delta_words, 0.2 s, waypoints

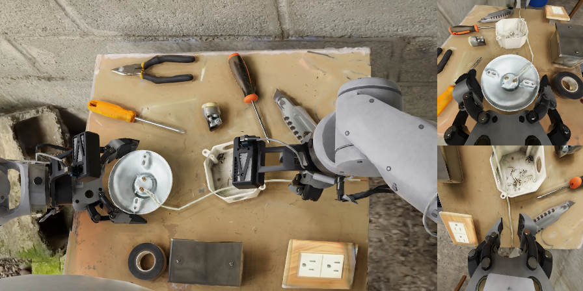R -64 908 241, -42 91 3, 5 -1 100, 32. L -308 925 246, 91 40 12, 13 0 -99, 115. Camera 956, -19 93 30, 98 20 0

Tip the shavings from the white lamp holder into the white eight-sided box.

R left 3 down 11 near 2 tipaway 0 close 1 L right 0 tipaway 0 close 6
